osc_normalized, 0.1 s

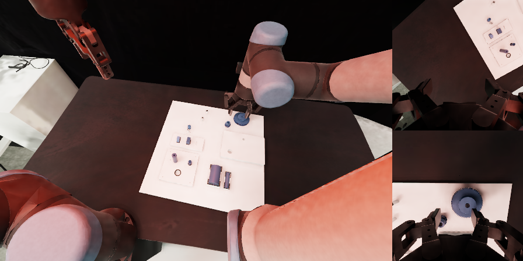R 410 -134 58, -1 0 -100, -17 -99 0, 50. L 332 248 309, 2 1 -100, -67 -74 -2, 85. Camera 26 23 548, 52 0 -85, 3 -100 2

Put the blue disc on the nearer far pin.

[-0.001, -0.003, -0.001, 0.000, 0.000, 0.000, -0.18, 0.000, 0.000, 0.000, 0.000, 0.000, 0.000, -1.00]
